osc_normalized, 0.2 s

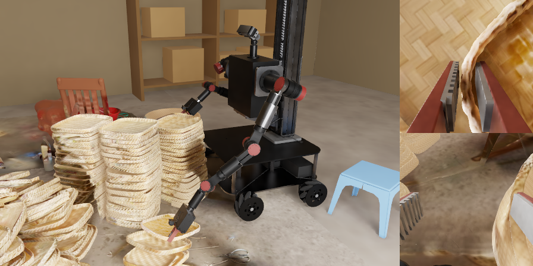R 303 -400 376, 76 0 -65, 0 -100 -1, 70. L 608 417 75, 62 8 -78, -15 -97 -21, 13. Camera 943 1738 1088, -32 -88 -34, -94 34 0

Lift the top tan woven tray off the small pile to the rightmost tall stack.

[0.000, 0.000, 0.000, 0.000, 0.000, 0.000, -1.00, 0.006, -0.001, 0.006, -0.003, -0.004, -0.010, 1.00]
